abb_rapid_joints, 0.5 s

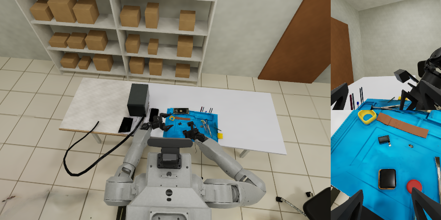R joints -12 -49 41 111 -63 -37 -24, 545 -168 83, 64 30 -71, 38 -93 -5, 63. L joints 13 14 -20 -81 36 -17 67, 569 -25 226, 11 -91 41, -98 -16 -9, 89. Camera -172 18 1442, 56 0 -83, 2 -100 1
T_ROB_R: MoveAbsJ [-12.0,-48.6,40.7,110.7,-63.2,-37.2,-24.0], vmax, fine, tool0;
T_ROB_R: g_MoveTo 62.7;
T_ROB_L: MoveAbsJ [12.6,13.5,-20.2,-80.9,36.3,-16.6,67.3], vmax, fine, tool0;
T_ROB_L: g_MoveTo 89.2;

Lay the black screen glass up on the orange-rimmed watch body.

Stop;
